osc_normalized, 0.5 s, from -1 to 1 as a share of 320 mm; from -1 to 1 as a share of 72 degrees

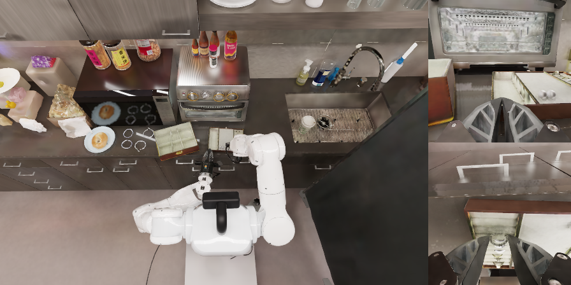R 494 -119 36, 48 -3 -88, 6 100 -1, 24. L 462 48 29, 99 -13 -6, -13 -99 0, 0. Camera -128 20 1253, 47 0 -88, -1 -100 -1

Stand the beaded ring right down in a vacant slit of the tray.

[0.009, 0.000, -0.010, 0.004, -0.003, -0.001, 0.05, 0.000, 0.000, 0.008, -0.003, -0.005, -0.001, 1.00]
